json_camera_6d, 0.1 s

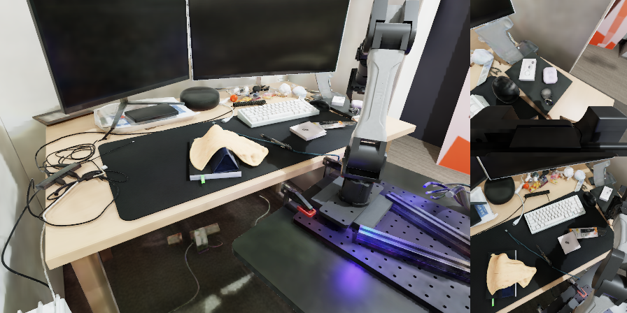R 474 -211 1030, 27 31 91, 92 21 -34, 46. Camera 410, 1 -86 -50
{"arm": {"position": [0.474, -0.211, 1.030], "rotation": [0.299, -0.926, 0.230, 0.915, 0.210, -0.343], "gripper": 0.046}}

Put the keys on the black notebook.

{"arm": {"position": [0.472, -0.230, 1.021], "rotation": [0.282, -0.940, 0.194, 0.919, 0.207, -0.336], "gripper": 0.046}}
